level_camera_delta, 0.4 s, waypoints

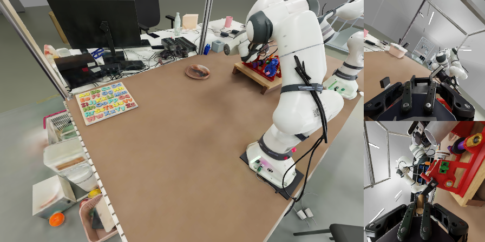R 830 432 999, -69 3 -73, -11 98 15, 20. L 612 414 1140, 86 0 51, 42 -57 -71, 45. Camera 669, 5 76 65, 100 -7 0

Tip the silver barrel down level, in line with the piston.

R500500500500500500480 L516517476539496524460
